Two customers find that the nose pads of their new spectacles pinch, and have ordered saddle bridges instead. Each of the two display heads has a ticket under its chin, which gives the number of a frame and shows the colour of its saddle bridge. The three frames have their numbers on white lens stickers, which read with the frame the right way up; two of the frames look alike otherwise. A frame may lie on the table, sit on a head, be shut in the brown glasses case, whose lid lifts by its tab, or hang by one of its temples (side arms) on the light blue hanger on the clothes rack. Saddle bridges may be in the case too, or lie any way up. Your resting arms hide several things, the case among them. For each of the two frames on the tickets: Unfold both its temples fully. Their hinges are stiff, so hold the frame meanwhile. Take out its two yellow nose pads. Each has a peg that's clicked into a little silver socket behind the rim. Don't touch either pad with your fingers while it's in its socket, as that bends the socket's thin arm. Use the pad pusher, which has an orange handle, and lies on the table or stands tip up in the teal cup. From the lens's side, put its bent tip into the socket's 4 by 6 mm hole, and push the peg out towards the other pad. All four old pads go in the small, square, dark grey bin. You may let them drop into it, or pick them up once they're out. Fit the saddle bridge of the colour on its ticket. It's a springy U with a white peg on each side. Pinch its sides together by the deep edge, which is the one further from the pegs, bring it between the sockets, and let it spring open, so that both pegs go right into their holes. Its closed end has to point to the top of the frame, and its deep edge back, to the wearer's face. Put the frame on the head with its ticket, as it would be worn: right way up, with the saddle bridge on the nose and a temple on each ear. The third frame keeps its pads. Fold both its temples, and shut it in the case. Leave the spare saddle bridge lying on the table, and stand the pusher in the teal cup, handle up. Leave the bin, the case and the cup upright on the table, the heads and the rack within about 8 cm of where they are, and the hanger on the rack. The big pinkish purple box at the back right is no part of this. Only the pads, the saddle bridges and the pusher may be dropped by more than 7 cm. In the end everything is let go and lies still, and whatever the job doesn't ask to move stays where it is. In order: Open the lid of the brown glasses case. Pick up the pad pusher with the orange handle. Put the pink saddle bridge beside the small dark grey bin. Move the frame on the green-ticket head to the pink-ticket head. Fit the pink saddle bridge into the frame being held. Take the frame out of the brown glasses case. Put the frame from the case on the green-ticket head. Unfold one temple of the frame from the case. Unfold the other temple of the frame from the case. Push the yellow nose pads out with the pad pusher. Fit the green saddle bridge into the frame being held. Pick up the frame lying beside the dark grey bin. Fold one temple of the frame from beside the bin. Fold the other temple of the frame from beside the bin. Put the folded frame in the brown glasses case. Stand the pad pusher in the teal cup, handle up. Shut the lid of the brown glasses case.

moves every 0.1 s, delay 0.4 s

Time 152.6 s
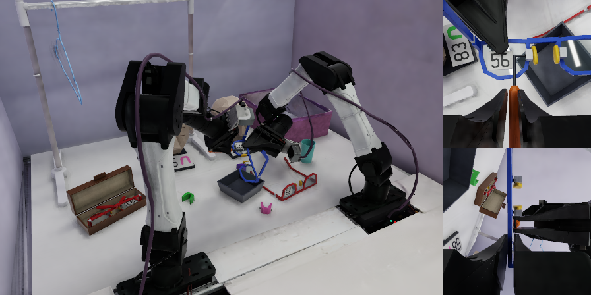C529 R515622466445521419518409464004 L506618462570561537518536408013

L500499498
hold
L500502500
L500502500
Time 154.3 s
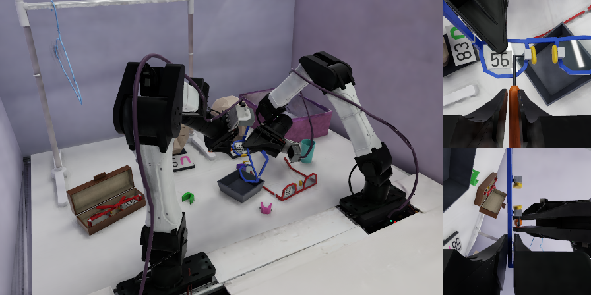C529 R515622466445521419518409464004 L506617461569560539518538409013

L501503500
L501503500
L501503500
L501503500
L501503500
L500502500
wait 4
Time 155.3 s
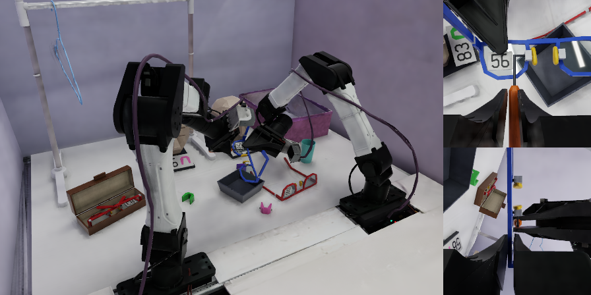C529 R515622466445521419518409464004 L506617462569560539519538409013

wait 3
L500500498
L500500497
L500500497
L500500497
L500500497
L500500497
L500500497
L500500497
L500500498
L500500498
L500500498
L500500498
L500500498
L500500498
L500500498
L500499500
L500499502
L500498504
L500498506
L500498506
L501498506
L501498506
L500498506
L500497505
L499497504
L500497504
L500497504
L500497504
L500497504
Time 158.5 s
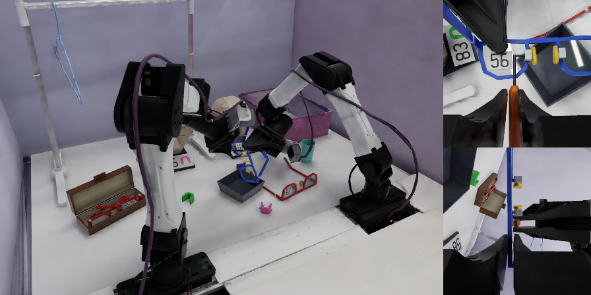C529 R515622466445521419518409464004 L506617462569561539518537409013

L500498503
L500498502
L500499501
L501499500
L501500499
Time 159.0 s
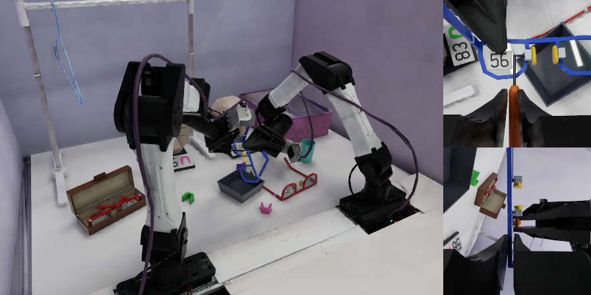C529 R515622466445521419518409464004 L506617462569561538518537409013

L501501497
L501500498
L501501498
L501501498
L501501498
L501501498
L501501498
L501500498
L501499498
L501499498
L501499498
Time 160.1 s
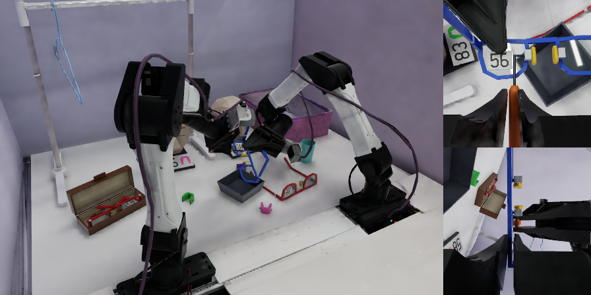C529 R515623466445521419518408464004 L506618462569561539518537409013

L501499498
L501499498
L501499498
hold
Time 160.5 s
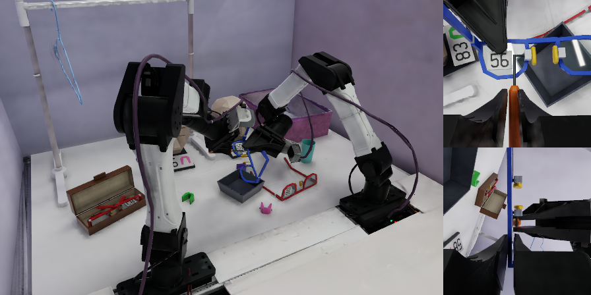C529 R515623466445521419518408464004 L506618461569560539518538409013

hold
L500498503
L500498504
L500498503
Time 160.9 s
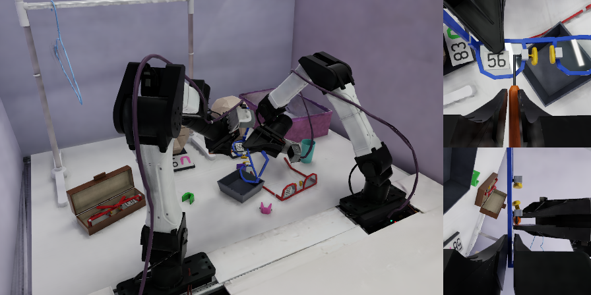C529 R515623466445521419518408464004 L506618460569561538518536409013

L500497504
L500498503
L501498503
L501499502
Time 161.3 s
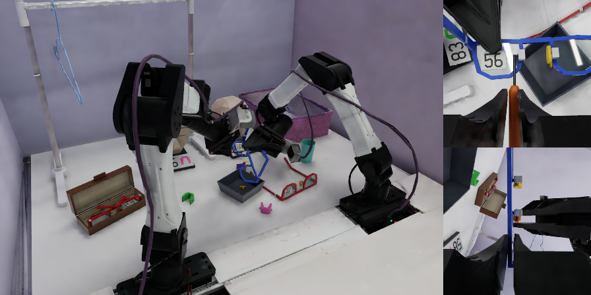C529 R515623466445521419518408464004 L506618460569561538518536409013

L501500501
L501500500
L502501499
L502501497
L502501496
L502502495
L502502496
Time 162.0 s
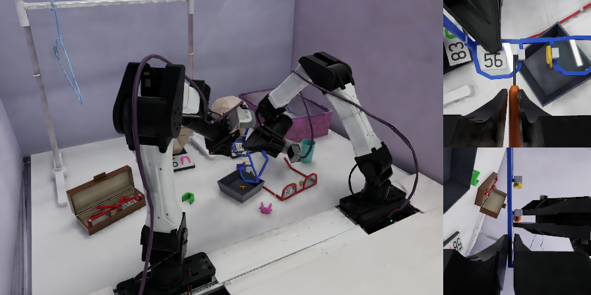C529 R515623466445521419518408464004 L506618460569561538519536409013

L502502495
L502502495
L502502495
L502501497
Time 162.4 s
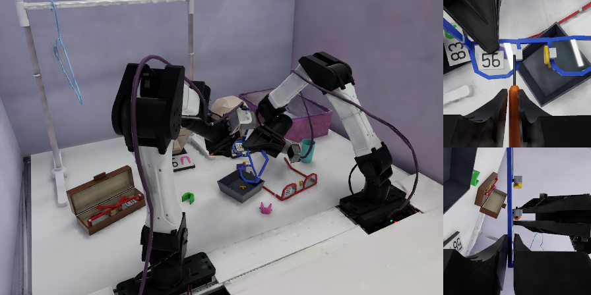C529 R515623466445521419518408464004 L506619459569560539519537409013

L501500500
L501499502
L500498504
L500496506
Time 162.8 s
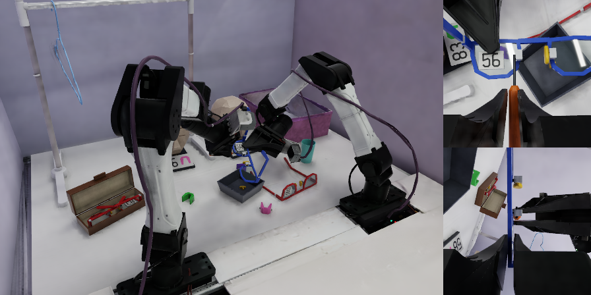C529 R515623466445521419518408464004 L506619459569560540519538410013

L499495508
L499495511
L499495513
L498494515
L497493517
L497493515
L498494514
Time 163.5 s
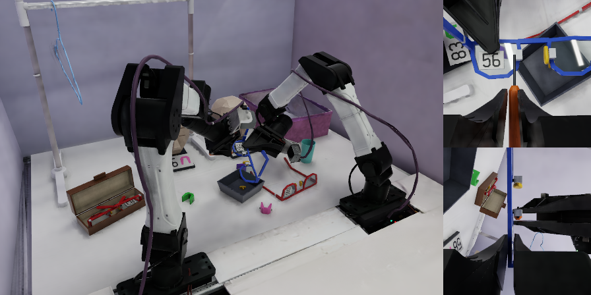C529 R515623466445521419518408464004 L506618459569561538519536409013

L498494514503501499490
L498493514503501499490
L498493514503501499490
L499494513504501499490
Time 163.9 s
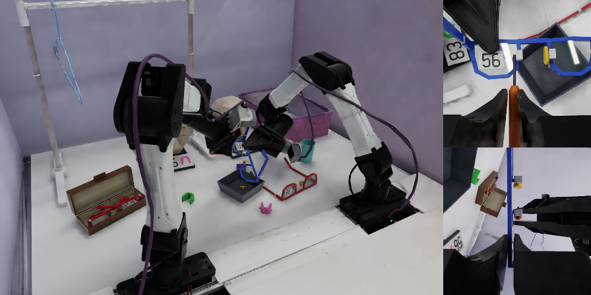C529 R515623466444521420518408464004 L506618460569562537519534408013

L499494512504501499490
L500494509504501499490
L500494509504500500490
L500495507504500500490
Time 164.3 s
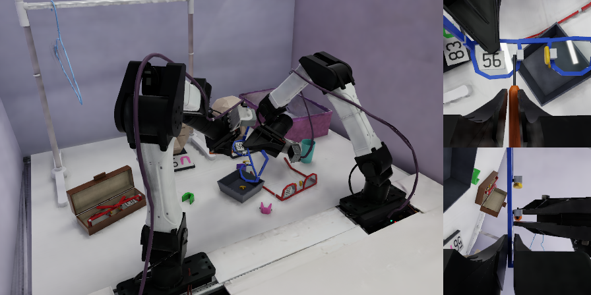C529 R515622466444521420518408464004 L506618461569563536518534408013

L500496505503500500490
L500497503
L498501499
L498505496497499502490
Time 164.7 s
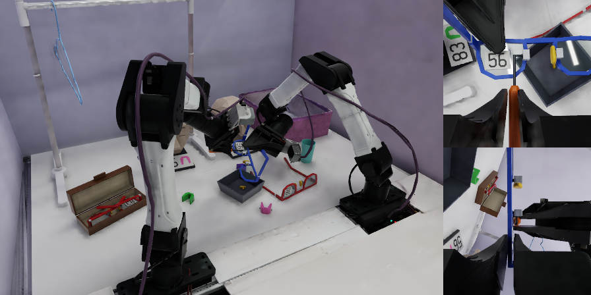C529 R515622466444521420518409464004 L506617463570562537518535408013

L497506495497499502490
L497506495497499502490
L496506495497499502490
L497506496497499502490
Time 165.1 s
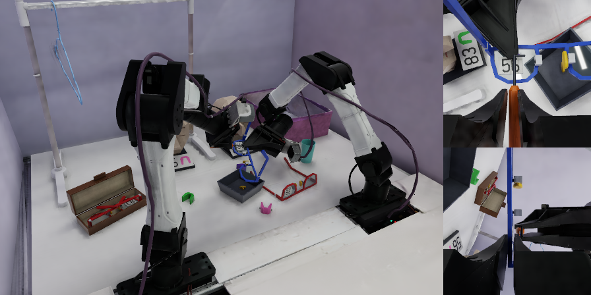C529 R515622466444521419518409464004 L507615465571559539518539410013

L497505496498499502490
L498504498
L497503499
L498502499
hold
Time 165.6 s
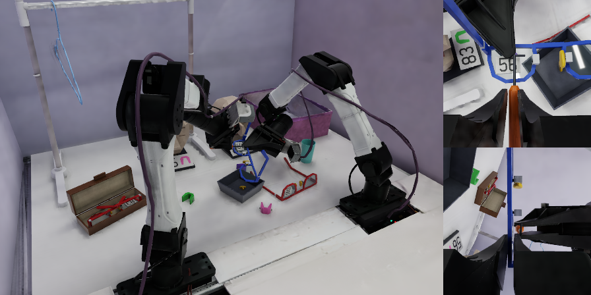C529 R515622466444521419518409464004 L507616464570560538518537409013

hold
hold
L494493494
L488485489
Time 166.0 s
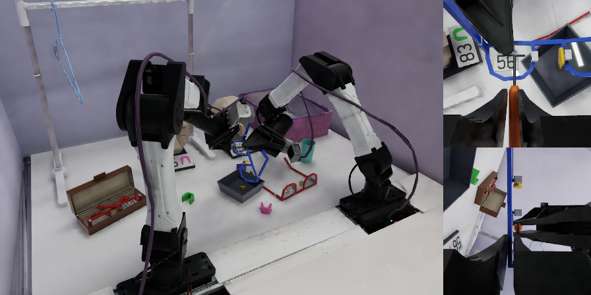C529 R515622466444521419518409464004 L506616464569561538518537409013

L484476484501500500490
L481467481504500500490
L481456476509501501490
L482451471512502503490
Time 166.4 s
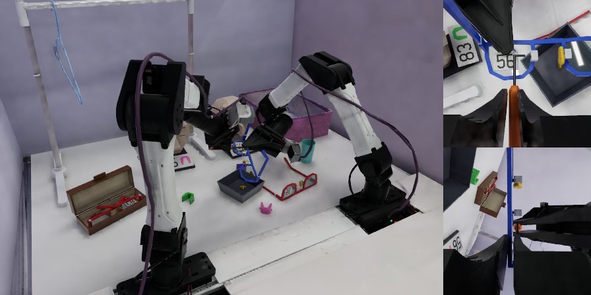C529 R515622466444521419518409464004 L505616463569562537517536408013

L483448467515502504490
L483449465517501506490
L487468475511501505490
L491488485505500504490
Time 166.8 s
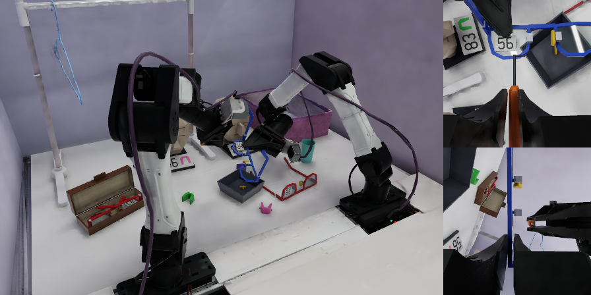C529 R515622466444521419518409464004 L499606457567561543518543411013

L495505495
L496510500497499501490
L497508501497499501490
L498508501
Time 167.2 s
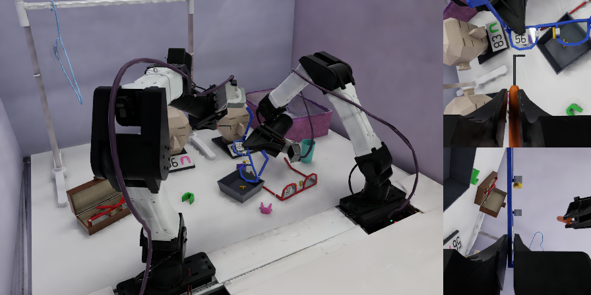C529 R515622466444521419518409464004 L496590448566555552514559420013

L498506500
L498503500
hold
hold
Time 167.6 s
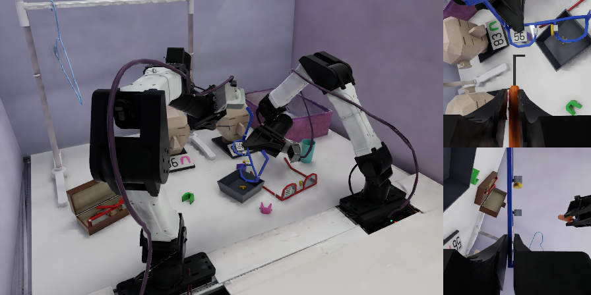C529 R515622466444521419518409464004 L495592448565557551513557419013

hold
hold
R498496498506496503496 L498498499496493498490
R497492497513491506496 L494497498491486497490
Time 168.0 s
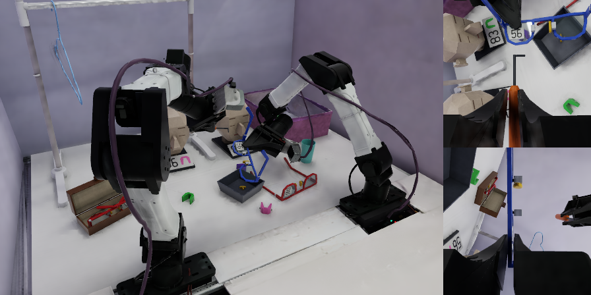C529 R515622466444521419518409464004 L495593448564558551514556418013

R496488496519487508496 L491495497488480496490
R496485494523484510496 L490491496486477495490
R499484492523483509496 L490485497486475495490
R500483492524483509496 L492481498487474494490
R501483492524483509496 L492483498486473494490
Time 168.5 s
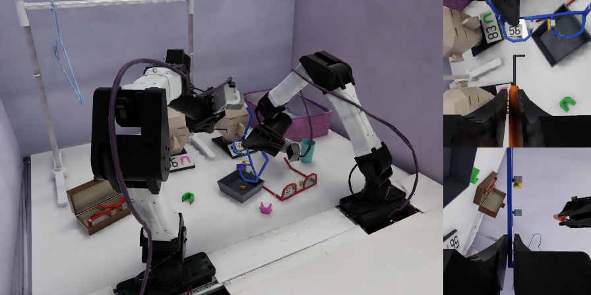C529 R514621467447525419523412458004 L492595448560561552521551416013

R501484492524483509496 L492487497485473494490
R501484492524483509496 L491488497485473494490
R500484493525483510496 L491487497485473495490
R500484494525483510496 L491486496486473495490
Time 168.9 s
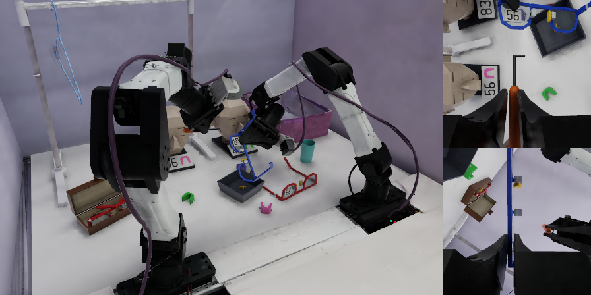C529 R512617465456538419538426445004 L489592447550566556542538418013

R500484494525483510496 L492486496486473495490
R500484495526484510496 L492487495486473495490
R500484495526484510496 L492487495486473495490
R500483496526484510496 L492487495486473495490
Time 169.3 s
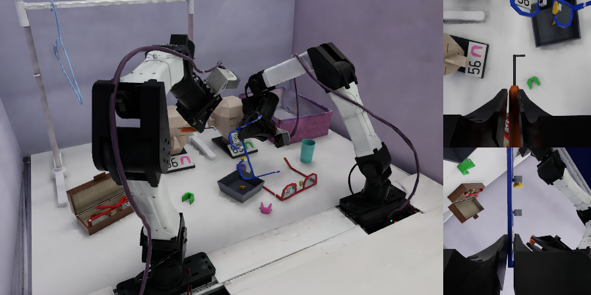C529 R511613464464552422554444437004 L485591446538574556562524426013

R498483498527484511496 L492487494486473495490
R497484498527485511496 L491487493486473495490
R497485498528485511496 L490488493486472495490
R497486500529485512496 L490488492486472495490
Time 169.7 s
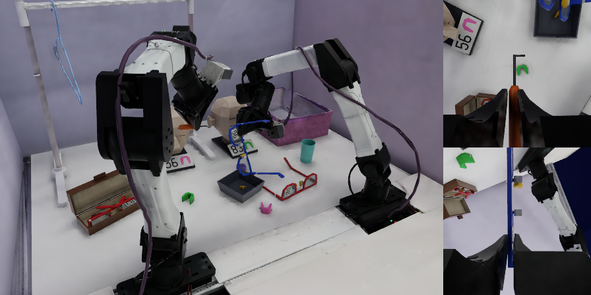C529 R510609462469565430567463436004 L482589445527581552579512440013

R495486502529484513496 L489489493486472495490
R496491504529483512496 L488489492486471496490
R497496504528481511496 L488489492485472496490
R499502504527479509496 L491490493490479497490
